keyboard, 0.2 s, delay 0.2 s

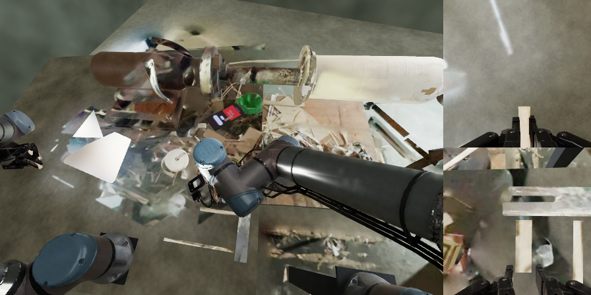R -58 726 210, 1 100 0, -15 0 -99, 30. L -850 732 344, 0 100 0, -69 0 -73, 14. Camera 1053, -7 88 47, 100 8 0

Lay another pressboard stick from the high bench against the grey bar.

R> r1 L> r1 x14
